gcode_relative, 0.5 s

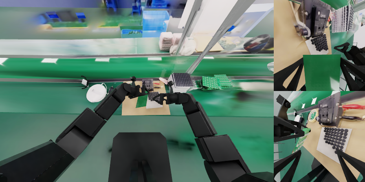R 466 -120 99, 30 70 -65, 35 -72 -61, 99. L 505 -13 90, 15 -72 -68, -15 -69 71, 97. Base. Camera 216 27 632, 50 0 -87, 0 -100 0

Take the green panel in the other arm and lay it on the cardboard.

T1 G91 G1 X21.9 Y8.1 Z-21.7 A-33.3 B-7.2 C13.6 S100.0
T2 G91 G1 X14.7 Y49.0 Z-33.6 A37.3 B-7.4 C-5.7 S79.6
